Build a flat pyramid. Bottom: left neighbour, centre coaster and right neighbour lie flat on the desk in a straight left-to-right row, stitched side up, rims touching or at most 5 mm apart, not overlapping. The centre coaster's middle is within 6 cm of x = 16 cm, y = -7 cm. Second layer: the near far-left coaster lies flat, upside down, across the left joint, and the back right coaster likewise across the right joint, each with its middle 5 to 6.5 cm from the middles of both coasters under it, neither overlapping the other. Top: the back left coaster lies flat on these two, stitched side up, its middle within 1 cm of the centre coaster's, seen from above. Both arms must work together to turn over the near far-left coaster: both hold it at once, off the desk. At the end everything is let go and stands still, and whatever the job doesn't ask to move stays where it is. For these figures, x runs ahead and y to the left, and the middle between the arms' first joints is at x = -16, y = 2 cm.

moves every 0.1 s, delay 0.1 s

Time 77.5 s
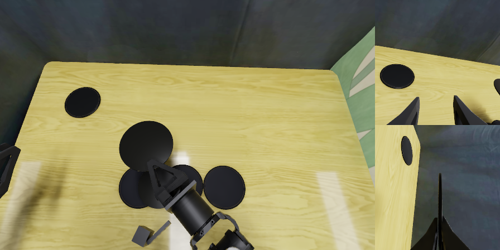C566 R481599273434510575497401510004e592574157 L416588280537520591590467471038e405579122

R533516484487516492497 L497520508501498519500
R524514487490511494497 L498512506501498513500e500502503
R534516484487515492497 L500517508502498518500e499503505
R545524480482521489497 L495525511502496525500
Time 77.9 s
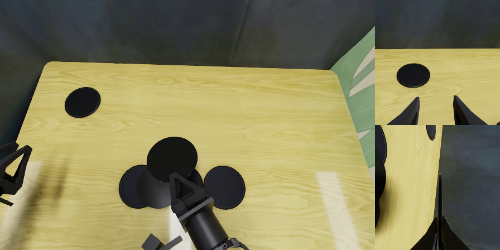C566 R493605268452529583490404528004e595568148 L415595282529526592596490473038e402580123

R546528479483522489497 L496528511502496526500
R533528479486516492497 L497522509502497522500
R518525488491509495497 L496513506502498513500
R509519497497505498497 L499507504501500506500
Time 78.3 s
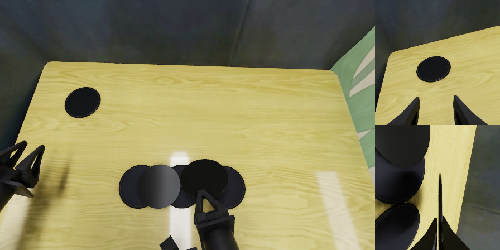C566 R507614261476551583488414549004e595564141 L414604285515531594596519478038e401581125

R503511501 L500502502
R501506501
R500502501
Re495502496
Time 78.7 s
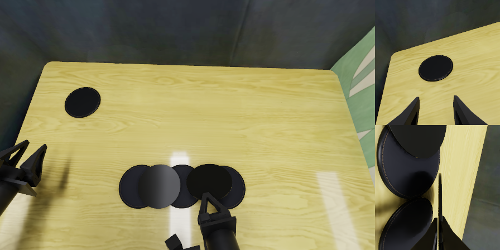C566 R511621260482554582488416553004e594565139 L413605286514531594595524478038e400581126

Re496502496
hold
hold
hold
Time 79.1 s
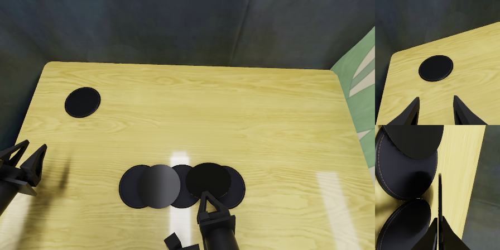C566 R510620261481554582488416552004e592566139 L413605286514530594595524478038e400581126

R499502500
R498503500
R495504500
R494505500
R493506499
R495505502
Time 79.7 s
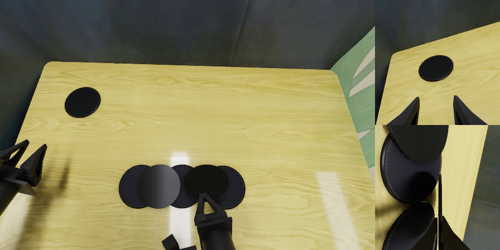C566 R508622260482554582488416553004e591567138 L413605286514530594595524478038e400581126

R497503503501500500523
R498502502500500500523
R499503499500500500518
R500504497e495500493
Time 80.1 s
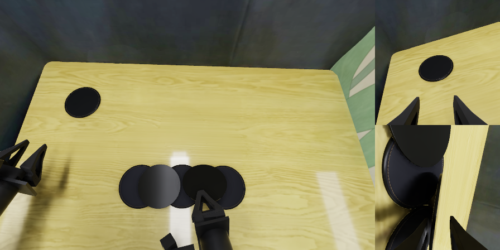C566 R508623260482554582488416552024e590568138 L413605286514530594595524478038e400581126

R501508492e496498491
R501511488
R503515486
R503515487
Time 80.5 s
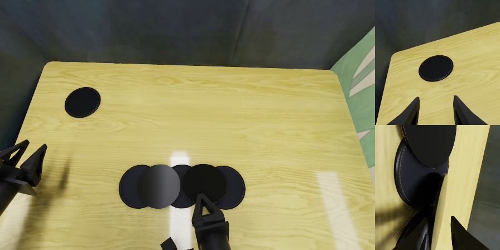C566 R508626258482553583488415551025e589567136 L413605286514530594595524478038e400581126

R503512485
R503510484
R503503485
R503497487e512489499
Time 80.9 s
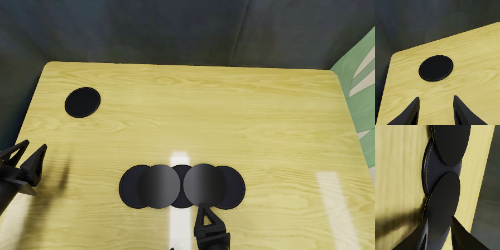C566 R509630253482553583488415551025e589565133 L413605286514530594595524478038e400581126

R502493492e513491503
R502491497
R501495499
hold
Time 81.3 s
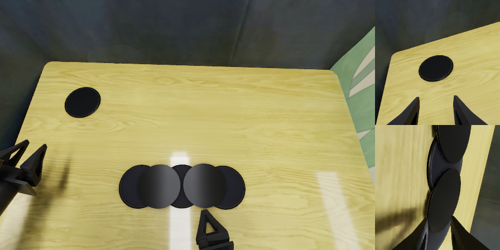C566 R510628250482553583488415552025e593562133 L413605286514530594595524478038e400581126

hold
hold
L499503508498500499513
L497507516496500498513
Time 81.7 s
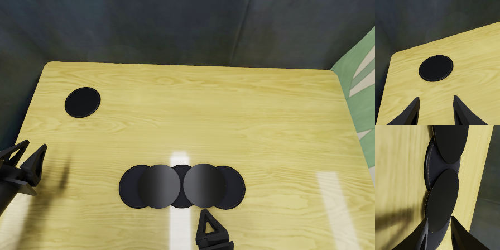C566 R510628250481553583488415552025e593562133 L413606287514531594595524478040e400582128

L494513531494501495507
L495509526496501496500
L491511533495500496500
L494507523496500497500
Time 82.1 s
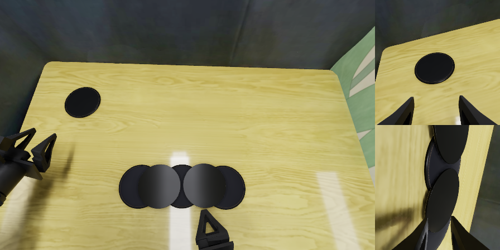C566 R510628250481553583488415552025e593562133 L412610296517537592595517476050e399588138

L494514530494501495500
L494510527496501495500
L492514534494501494500
L493510529495500496500
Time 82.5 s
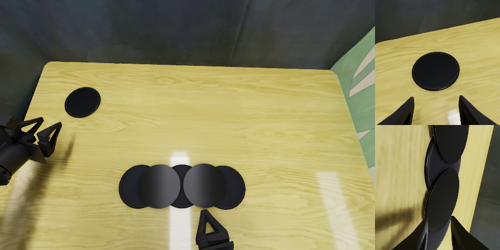C566 R510628250481553583488415552025e593562133 L410616306520542588596509473050e397592149

L493513535494500495500
L494510528495500496500
L492514534494501494500
L494510528495501495500
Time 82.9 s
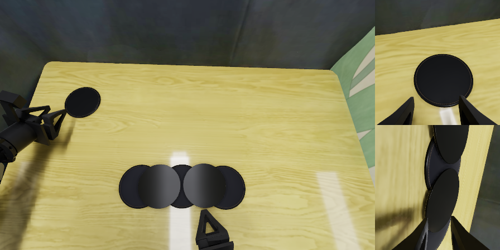C566 R510628250481553583488415552025e593562133 L407621318524548585596501472050e396596163

L492515533494501495500
L492518537493501495500
L493519529494500496500
L496512520498500498500
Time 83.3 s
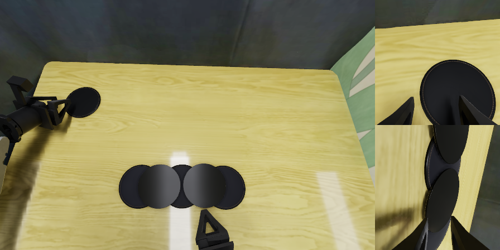C566 R510628250481553583488415552025e593562133 L404628330528554580596492472050e395597177

L501506507
L502507500
L500504499
L501502499
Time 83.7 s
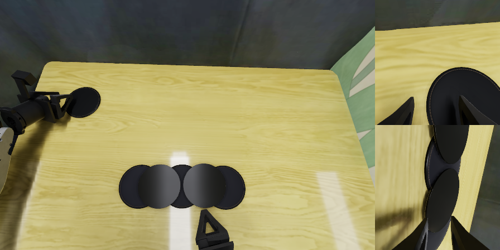C566 R510628250481553583488415552025e593562133 L403630334529553579595491472050e395598182

L501501499
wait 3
L501502499
L501504499
L502507498
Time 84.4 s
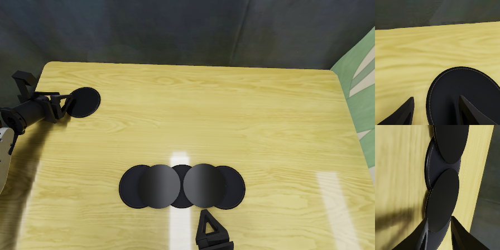C566 R510628250481553583488415552025e593562133 L403630334529554579595491471050e395598182

L503511498
L503510498
L504508498
L506505498
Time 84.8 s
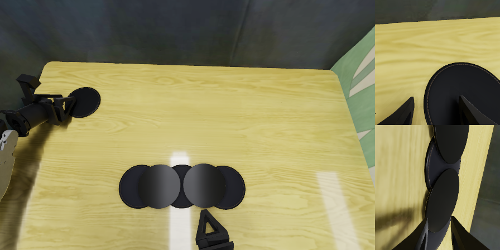C566 R510628250481553583488415552025e593562133 L404633334529554579595490471050e395598182

L507503498
L510502497
L513501496
L518502494
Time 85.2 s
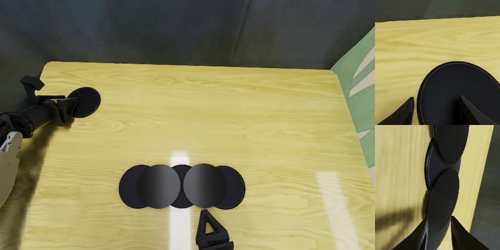C566 R510628250481553583488415552025e593562133 L406634333529553580595491472050e397598181

L521503493
L521503493
L520503494
L520502494
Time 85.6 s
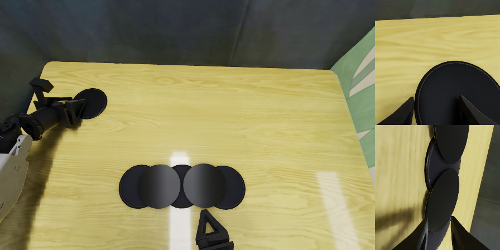C566 R510628250481553583488415552025e593562133 L413634332529553580595491472050e400599180

L520502494
L520503493
L519503493
L517502494
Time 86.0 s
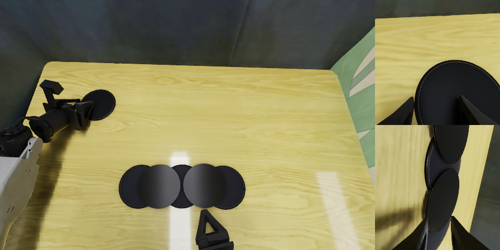C566 R510628250481553583488415552025e593562133 L420634330529553580595491472050e403599178

L515502495
L512502496
L510502496
L505500497
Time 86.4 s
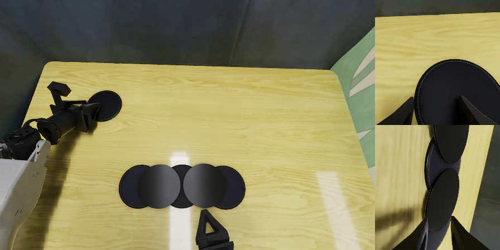C566 R510628250481553583488415552025e593562133 L424634329529553580595491472050e406599177

L503498498
L496493500
L491488501
L489487502
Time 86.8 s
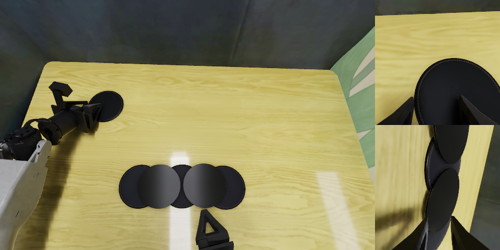C566 R510628250481553583488415552025e593562133 L425633328530554579595490471050e406599177

L487489503
L492495502
L497498501
hold
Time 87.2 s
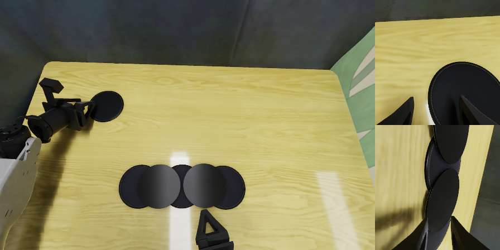C566 R510628250481553583488415552025e593562133 L421630328529554579595490472050e404599177

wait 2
R494500507499497498507 L496500502500501502488
R488500514497493497507 L493501504500502504488
R481496525497490496500 L484502508500504508494
R484493530499490495500 L486501507501503506500
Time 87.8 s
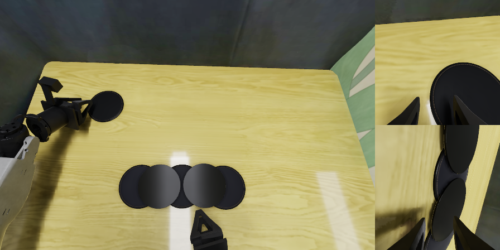C566 R506630250478559578483419557031e593564136 L421630329530555578595493469037e402599178

R482492532500490495500 L481502509501503508500
R481495526498490495500 L488501506501502506500
R479496527497490495500 L490503506500503507500
R480494530498489494500 L493501504500501504500
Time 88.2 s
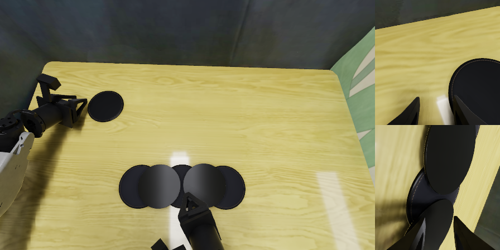C566 R499629259472565571469424557031e593571149 L415631332527557577594502466037e395598181

R477494533498489495500 L490501506501502505500
R478493533498489495500 L492501504501502504500
R477494533498489495500 L493501503500501503500
R477494532498489495500 L497499502
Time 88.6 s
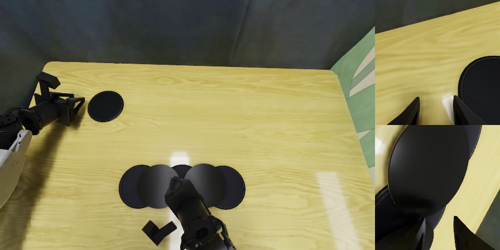C566 R491629269467571562454431556031e590578163 L413632333526558577593507463037e392597182

R476495532497489495500 L498500502
R476494531497489495500 L498501501
R475494533497488495500
R476494531497489495500
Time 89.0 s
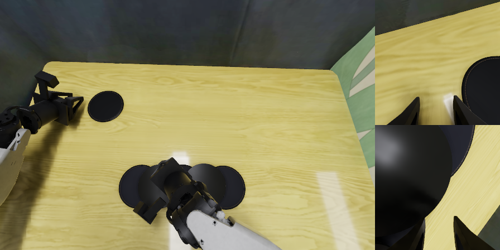C566 R483629279464578551440439552031e584584179 L412631333526558577593507463037e392597183

R475495533496489495500
R476494530497489496500
R474494532497488495500
R477494529497489495500
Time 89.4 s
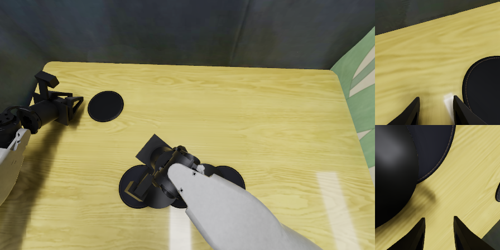C566 R475629289463584540428447545031e576588196 L412631334526558577593507463037e392597183

R473494532496488495500
R476494530496489495500
R473494533496488495500
R476494529497490495500
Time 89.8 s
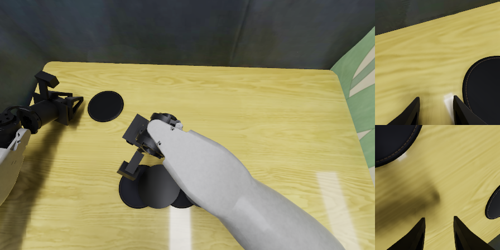C566 R467629299465590527417457536031e566589212 L412631334526558577593507463037e392597183

R473494532496489495500
R476494528496489495500
R471495531496487495500
R478495527497490496500
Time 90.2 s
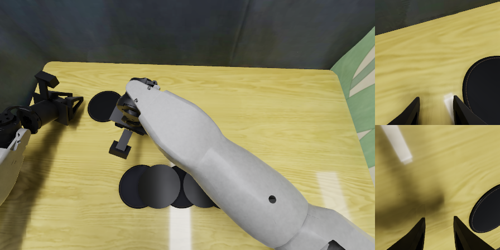C566 R459629308468593516410465527031e556587226 L412631334526558577593507463037e392597183

R474495530496489495500
R480495523497491496500
R481503522498492495500
R479505520498492497500
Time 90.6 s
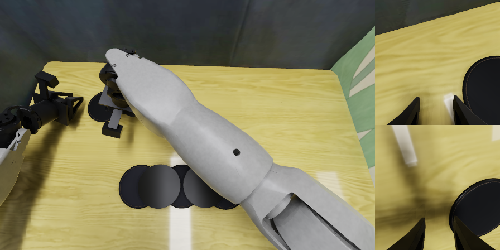C566 R451629319474596506405473514031e543582241 L412631334526558577593507463037e392597183

R487511513498495497500
R492507506
R495502502e501496506
R499502501e503496505
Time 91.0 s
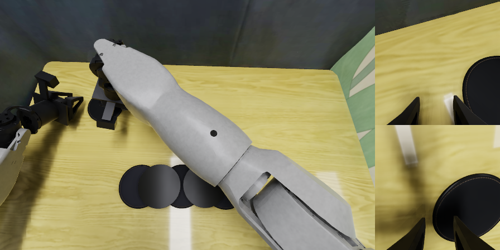C566 R446632322476597502403476509031e537580246 L412631334526558577593507463037e392597183

R502501501
R502497504
R502497504
R501499502
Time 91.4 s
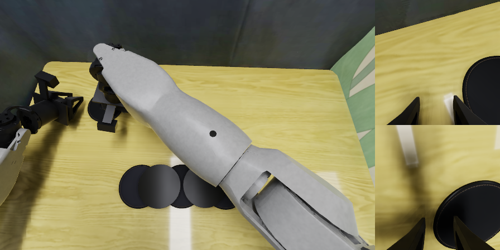C566 R446633322477597502403477508031e537579246 L412631334526558577593507463037e392597183

hold
hold
hold
R499502501 L501501500
R498503501 L501503500
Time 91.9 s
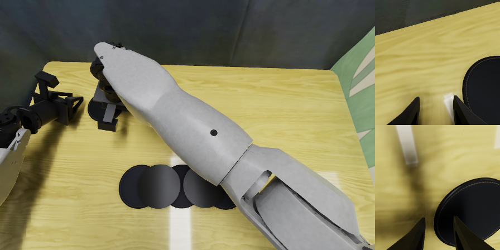C566 R446633322477597502403476509031e538579247 L412631334526558577593507463037e392597183

R496506501 L502507500
R495509501 L503509501
R495509500e499496505 L506509500
R494507498e500495506 L508508500
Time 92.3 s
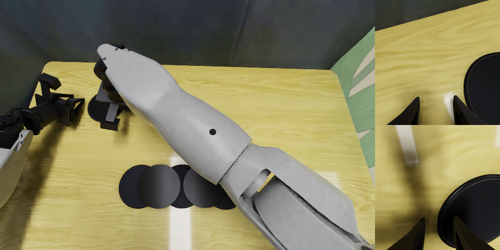C566 R446635324477597503403477509031e537579247 L412634334526559577593507463037e392597183

R496506498 L510504499
R500506498 L513503498
R500505497 L515503496
R500505497 L516502496
